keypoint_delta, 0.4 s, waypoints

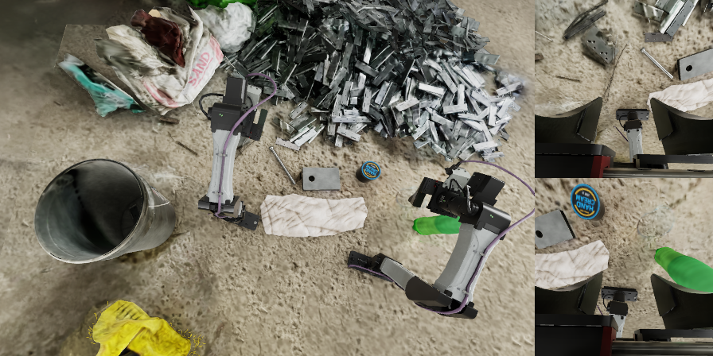R 574 792 130, 10 89 44, 96 3 -27, 87. L -61 738 373, 17 88 44, 94 -1 -34, 87. Camera 1058, 2 97 26, 100 -2 0

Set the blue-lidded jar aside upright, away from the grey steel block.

R429661518485442558492440597
